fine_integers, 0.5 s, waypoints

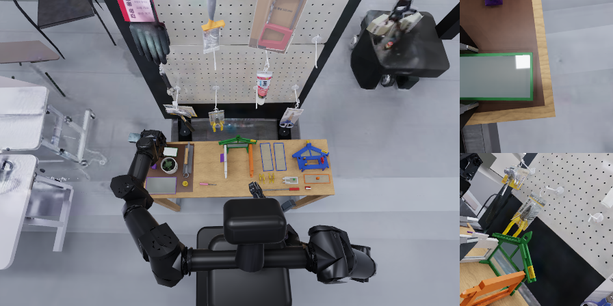R 273 -63 253, 92 37 -13, 14 -62 -77, 17. L 513 401 82, 0 1 -100, 99 -12 0, 53. Camera 63 48 1354, 32 -1 -95, -3 -100 0
27291,-6320,25298,-18515,4852,-13479,1650,51280,40149,8244,-23524,-20759,-138,5336

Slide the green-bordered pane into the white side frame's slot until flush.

27291,-6305,25291,-18522,4851,-13469,1553,51245,40116,8238,-23550,-20724,-143,1109
